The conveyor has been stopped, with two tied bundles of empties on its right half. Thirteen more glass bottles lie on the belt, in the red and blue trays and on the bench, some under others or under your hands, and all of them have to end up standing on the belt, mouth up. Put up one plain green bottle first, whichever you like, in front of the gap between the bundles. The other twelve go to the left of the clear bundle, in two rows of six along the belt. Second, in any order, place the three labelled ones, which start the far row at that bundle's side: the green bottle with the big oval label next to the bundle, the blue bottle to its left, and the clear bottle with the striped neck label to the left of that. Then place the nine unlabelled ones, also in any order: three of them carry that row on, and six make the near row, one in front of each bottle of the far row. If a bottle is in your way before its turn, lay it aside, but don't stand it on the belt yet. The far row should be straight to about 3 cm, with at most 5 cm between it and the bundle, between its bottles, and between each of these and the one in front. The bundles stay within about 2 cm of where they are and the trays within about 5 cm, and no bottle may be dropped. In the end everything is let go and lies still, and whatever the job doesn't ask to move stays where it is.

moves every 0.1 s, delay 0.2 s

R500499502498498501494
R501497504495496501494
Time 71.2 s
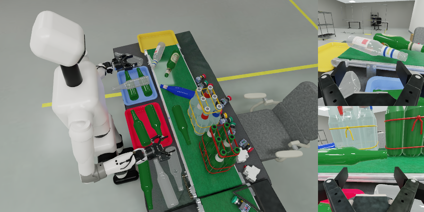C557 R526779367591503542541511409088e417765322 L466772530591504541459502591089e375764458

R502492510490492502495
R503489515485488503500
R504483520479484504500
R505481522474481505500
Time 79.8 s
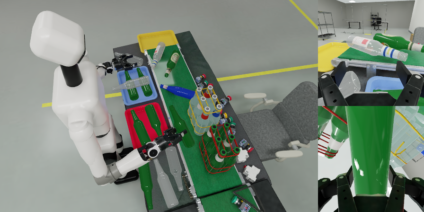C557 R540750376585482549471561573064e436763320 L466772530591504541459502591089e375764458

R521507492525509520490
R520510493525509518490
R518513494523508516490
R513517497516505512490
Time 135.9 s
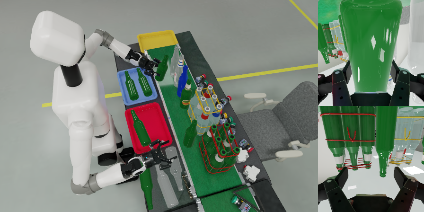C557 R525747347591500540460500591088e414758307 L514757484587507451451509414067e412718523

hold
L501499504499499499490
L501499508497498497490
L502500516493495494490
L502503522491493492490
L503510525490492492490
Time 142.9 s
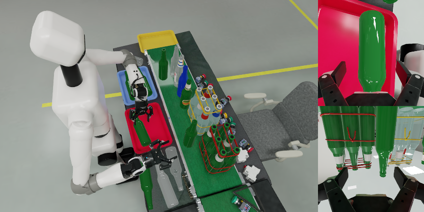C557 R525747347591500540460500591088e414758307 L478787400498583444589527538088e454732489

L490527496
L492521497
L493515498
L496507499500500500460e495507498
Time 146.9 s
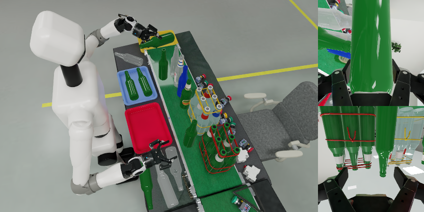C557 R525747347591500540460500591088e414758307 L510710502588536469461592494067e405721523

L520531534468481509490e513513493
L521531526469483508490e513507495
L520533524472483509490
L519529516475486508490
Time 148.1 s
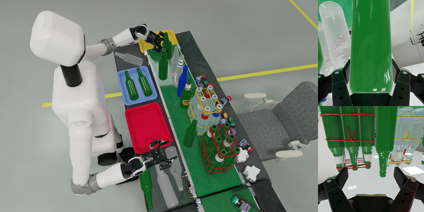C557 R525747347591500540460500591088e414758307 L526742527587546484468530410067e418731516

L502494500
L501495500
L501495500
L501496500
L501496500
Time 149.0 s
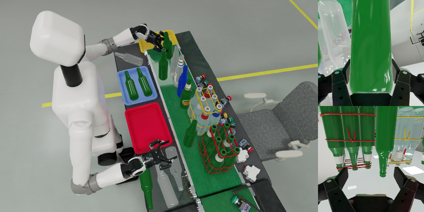C557 R525747347591500540460500591088e414758307 L527741527588545484468530410067e418730515

L501503501498499501490
L503505501495498501490
L508512500490495503490
L512518500487493505490
L514525498485492506490
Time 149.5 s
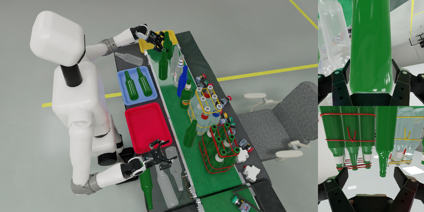C557 R525747347591500540460500591088e414758307 L528742528587546484470525408067e420731515

L514529497485492506490
L511529494489495504490
L508525493493497503490
L504517495497499501490
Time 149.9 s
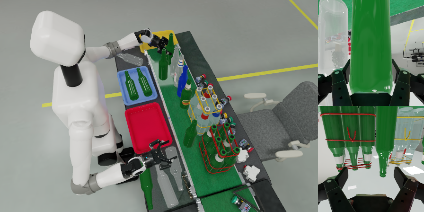C557 R525747347591500540460500591088e414758307 L533752528585550485480504402067e425734511

L501511496
L499506498
L499506497
L500503498
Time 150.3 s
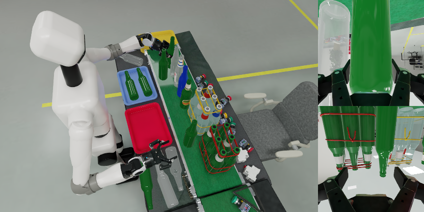C557 R525747347591500540460500591088e414758307 L534758527585550484482500402067e427735509

L500503498
L500502498
L500501498
L500501498
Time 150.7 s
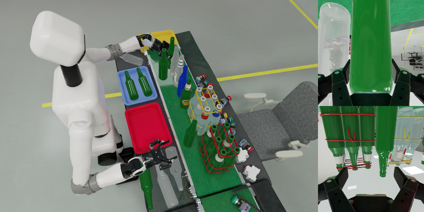C557 R525747347591500540460500591088e414758307 L534759526585550484482500402067e427736509

L500501498
L500501499
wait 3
L499503500
L499506500
L499508500
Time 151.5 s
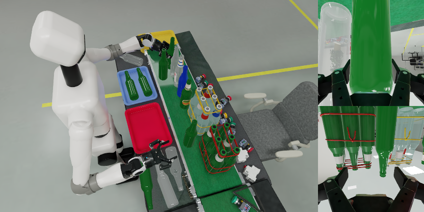C557 R525747347591500540460500591088e414758307 L534759526585550484482500402067e427736508

L499510500
L500500500500500500490
hold
hold
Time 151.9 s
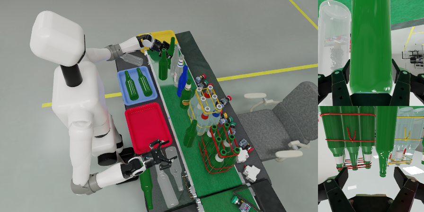C557 R525747347591500540460500591088e414758307 L535759526586548483481500402067e427736508

hold
hold
L500501501500500500514
L500501501500500500514
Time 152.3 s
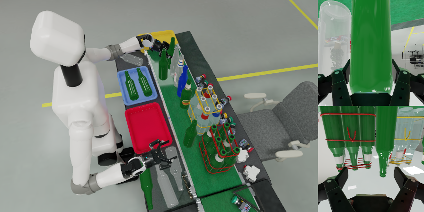C557 R525747347591500540460500591088e414758307 L535759526586548483481500402067e427736508

L500501500500500500513
hold
hold
hold
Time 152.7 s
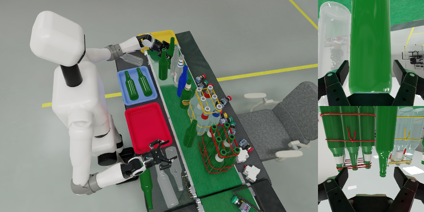C557 R525747347591500540460500591088e414758307 L534759526586549483481500402080e427736508

hold
L495499501
L489498502
L475496508
L465494510
L455496506502501502500
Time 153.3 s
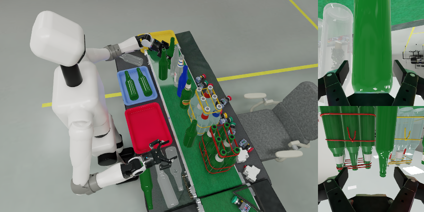C557 R525747347591500540460500591088e414758307 L532758526586548483480499402081e424736509

L449497498504502504500
L444503485507507507500
L441508473510511510500e448494506
L442512464512515512500e453491504
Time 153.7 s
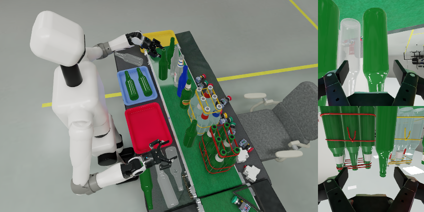C557 R525747347591500540460500591088e414758307 L514755526584551482477502403081e407736514

L444513458513517512500
L446515456514519512500
L447517455513520513500
L448519456514522513500
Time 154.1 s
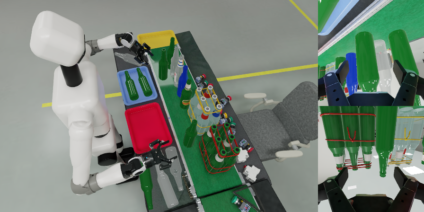C557 R525747347591500540460500591088e414758307 L494759512572565476459512410081e390733516

L449519456514524512500
L453521462513524511500
L457522468512524511500
L465524476510522509500e502480509
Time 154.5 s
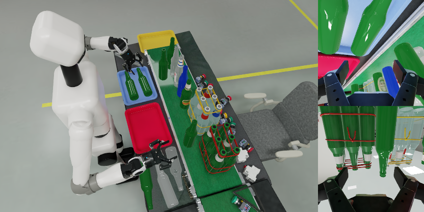C557 R525747347591500540460500591088e414758307 L473766494551581471430519431081e379725517

L472525483508520508500e507482510
L479525491506515507500
L488521495504511505500
L495516498502506502500e508495504
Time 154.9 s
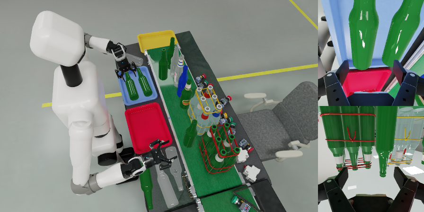C557 R525747347591500540460500591088e414758307 L457777483529591471409516462081e380719520

L499511499e508490506
L499505502
hold
hold
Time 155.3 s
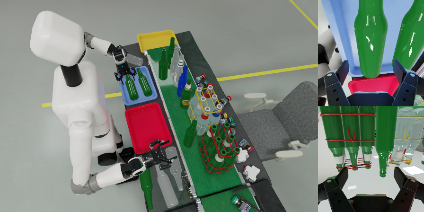C557 R525747347591500540460500591088e414758307 L454783482524593471406515470081e382718521

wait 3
L501506501
L501513501
L502522499e507510498
L504528499e509512498
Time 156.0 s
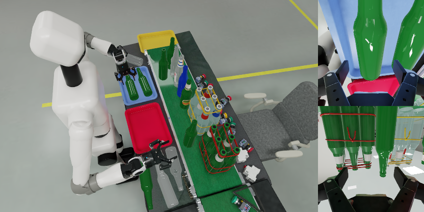C557 R525747347591500540460500591088e414758307 L455785483524593472406515470081e383719521

L504528501
L504526499
L503519499
L502514498e509501501
